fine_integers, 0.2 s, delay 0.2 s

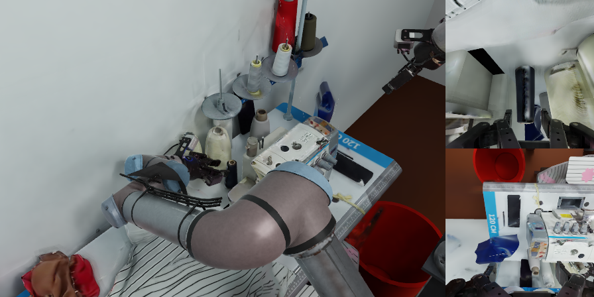R 369 -369 422, 47 -2 -88, -2 100 -3, 88. L 689 -51 105, -24 -85 -47, 96 -27 0, 47. Camera 86 574 1038, 49 -52 -70, -72 -69 0
36871,-36851,42202,-313,26565,-330,8759,68911,-5051,10509,18043,13742,-10789,4714

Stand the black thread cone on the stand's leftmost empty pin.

36871,-36850,42203,-313,26565,-329,8760,68132,-8056,8437,17954,13686,-10858,669
